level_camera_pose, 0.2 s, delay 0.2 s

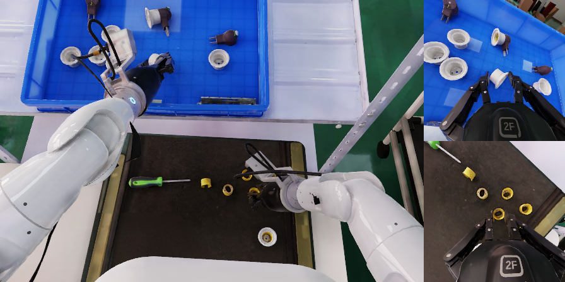R 116 962 307, -26 91 31, 76 0 64, 23. L -127 703 548, 10 56 82, 93 -34 12, 47. Camera 1033, 0 90 43, 100 0 0
R529741327474591531576500564023 L468676387510556582593466512047

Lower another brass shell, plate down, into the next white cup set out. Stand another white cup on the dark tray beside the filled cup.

R538728308464591519546500589011 L468668387510556582593466512032
